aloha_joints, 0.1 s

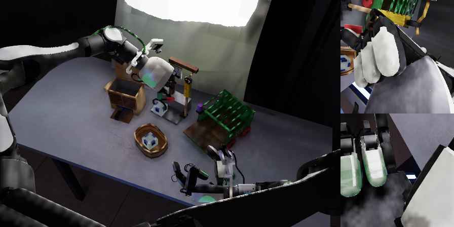R joints -68 -59 65 -68 74 -158, 299 -95 138, 70 70 -18, 72 -68 13, 90, tips 27 131 77, 29 17 88, 26 77 6, 42 73 -5, 58 70 -17. L joints 9 -72 94 114 -64 6, 507 112 146, 10 8 -99, -16 -98 -9, 25, tips 19 -94 72, 21 -47 86, 10 -74 11, 26 -74 1, 43 -74 -10. Camera -126 -221 880, 57 27 -77, 41 -91 0
[0.156, -1.261, 1.640, 1.984, -1.120, 0.101, 0.26, 0.019, -0.094, 0.072, 0.021, -0.047, 0.086, 0.010, -0.074, 0.011, 0.026, -0.074, 0.001, 0.043, -0.074, -0.010, -1.189, -1.024, 1.137, -1.183, 1.290, -2.754, 0.95, 0.027, 0.131, 0.077, 0.029, 0.017, 0.088, 0.026, 0.077, 0.006, 0.042, 0.073, -0.005, 0.058, 0.070, -0.017]

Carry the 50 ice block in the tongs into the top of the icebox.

[0.135, -1.259, 1.637, 2.000, -1.134, 0.085, 0.00, 0.019, -0.094, 0.072, 0.021, -0.047, 0.086, 0.010, -0.074, 0.011, 0.026, -0.074, 0.001, 0.043, -0.074, -0.010, -1.189, -1.024, 1.137, -1.183, 1.290, -2.754, 1.00, 0.027, 0.131, 0.078, 0.029, 0.017, 0.088, 0.026, 0.077, 0.006, 0.042, 0.073, -0.005, 0.058, 0.070, -0.017]
